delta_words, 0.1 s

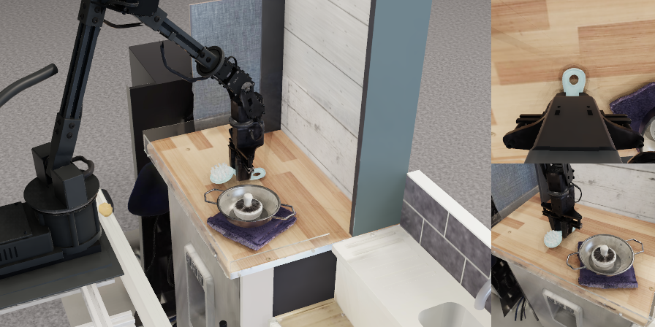R -8 697 1068, 0 100 0, 33 0 -95, 19. Camera 716, 0 54 84, 100 0 0

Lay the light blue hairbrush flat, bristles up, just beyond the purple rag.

R right 12 up 36 near 6 ccw 12 tipright 1 close 19
